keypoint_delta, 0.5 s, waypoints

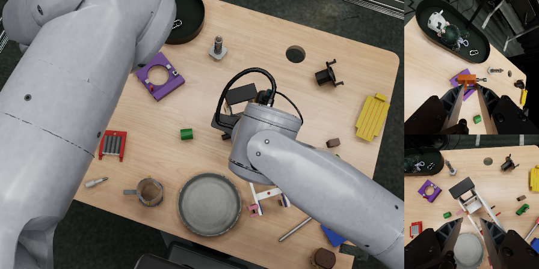R 88 764 242, 4 93 37, 95 8 -30, 32. L -149 796 438, 42 85 31, 88 -47 8, 23. Camera 937, 0 96 29, 100 0 0

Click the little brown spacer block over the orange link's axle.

R578489530526513475489513434 L512511455508458548563448539
